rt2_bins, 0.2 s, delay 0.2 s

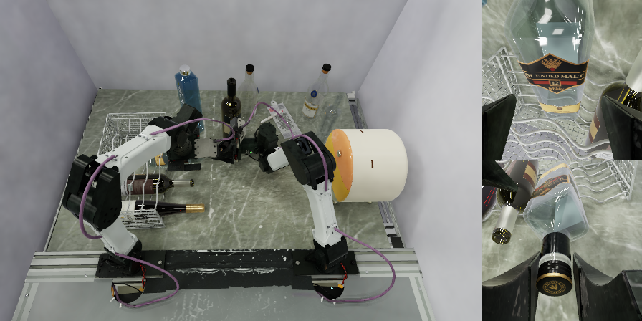R 365 54 80, -3 100 2, 99 4 -16, 29. L 338 180 113, 35 -2 -94, -94 -5 -35, 86. Camera -189 1 931, 52 -4 -85, -1 -100 4

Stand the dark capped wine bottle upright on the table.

0 128 128 128 128 128 128 255 136 125 112 118 127 131 0
